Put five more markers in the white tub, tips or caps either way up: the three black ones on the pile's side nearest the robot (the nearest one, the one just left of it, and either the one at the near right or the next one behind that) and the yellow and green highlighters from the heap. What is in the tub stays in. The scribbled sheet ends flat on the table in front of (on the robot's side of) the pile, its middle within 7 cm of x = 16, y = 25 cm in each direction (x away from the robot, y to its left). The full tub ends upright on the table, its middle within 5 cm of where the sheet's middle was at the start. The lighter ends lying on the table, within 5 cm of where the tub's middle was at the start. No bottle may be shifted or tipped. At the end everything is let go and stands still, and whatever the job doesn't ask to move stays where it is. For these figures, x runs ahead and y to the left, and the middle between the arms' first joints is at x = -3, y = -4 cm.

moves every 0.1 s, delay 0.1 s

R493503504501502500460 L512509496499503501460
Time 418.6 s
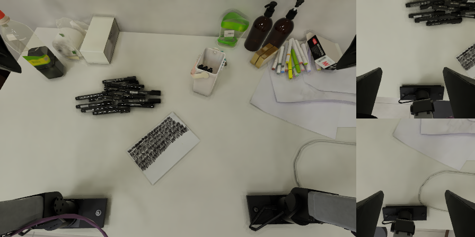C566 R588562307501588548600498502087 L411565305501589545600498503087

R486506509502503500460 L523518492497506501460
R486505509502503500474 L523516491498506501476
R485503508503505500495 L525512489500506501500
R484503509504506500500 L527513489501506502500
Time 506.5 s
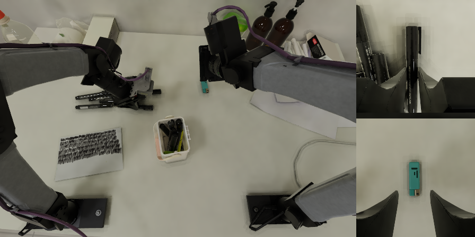C566 R527616344493569572599498511045 L465637321558581494494496400021

hold
hold
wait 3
L501490502
L502481504
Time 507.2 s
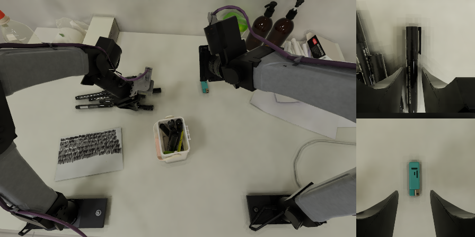C566 R527616344493569572599498511045 L465637321558581493494496400025

L500473504
L498469502
L494462498
L490455498504500500500
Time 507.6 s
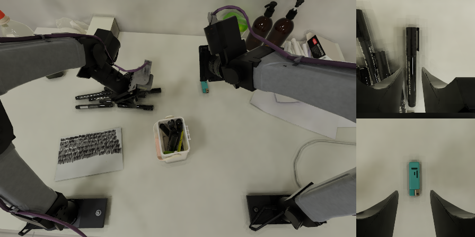C566 R527616344493569572599498511045 L464630321557582491494493400025

L490457498505500499500
L487459497505501499500
L483462492504501500500
L481464491504501500500
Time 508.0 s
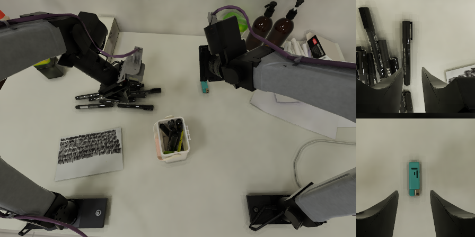C566 R527616344493569572599498511045 L460617318557582492495493400025

L480463490505501499500
L479463490505501499500
L480466490505502499500
L487476495505502499500
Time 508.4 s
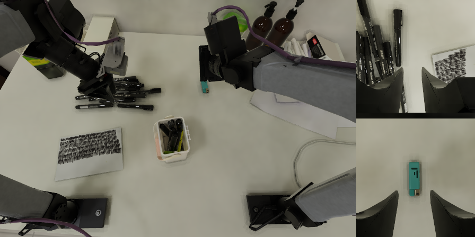C566 R527616344493569572599498511045 L453606314557582492496493400025

L490480496505502499500
L490483494503502500500
L490483494
L491483496504501500500
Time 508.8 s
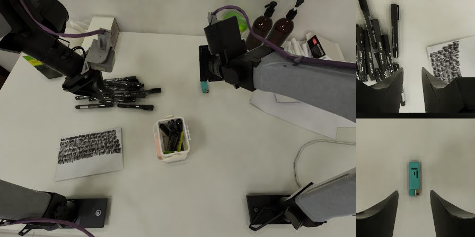C566 R527616344493569572599498511045 L449600312557581492495494400025

L492486496503501500500
L493488496
L494490497
L495490497
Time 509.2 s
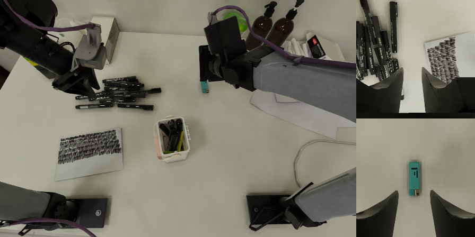C566 R527616344493569572599498511045 L447596310558581493495495400025

L494490496
L495490496
L496492498
L498494499
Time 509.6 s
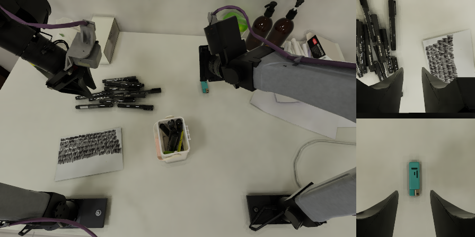C566 R527616344493569572599498511045 L445594310558581493495495400025

L498496499
L499497498
L499497499
L499497499
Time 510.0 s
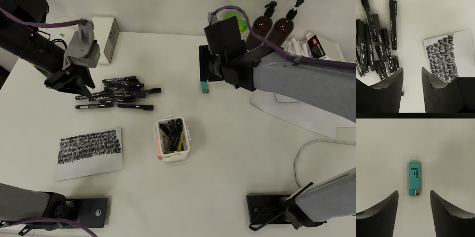C566 R527616344493569572599498511045 L445593310558581493494496400025

L499499499
hold
hold
hold
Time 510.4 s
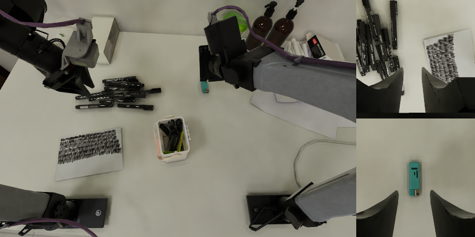C566 R527616344493569572599498511045 L445593309558581494494497400025

hold
hold
hold
hold
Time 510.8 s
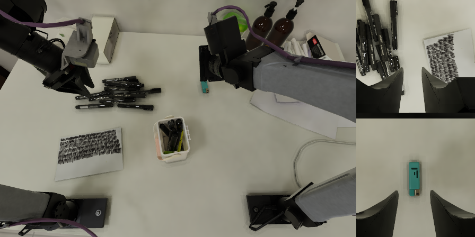C566 R527616344493569572599498511045 L445593309558581494494497400025

hold
hold
hold
hold
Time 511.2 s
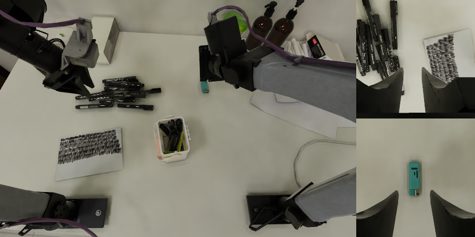C566 R527616344493569572599498511045 L445593309558581494494497400025

hold
hold
hold
hold
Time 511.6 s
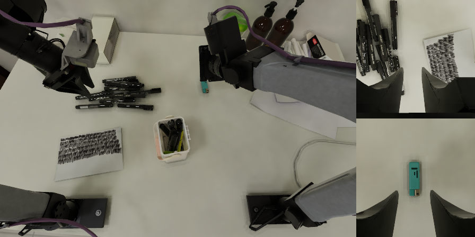C566 R527616344493569572599498511045 L445593309558581494494497400025

done
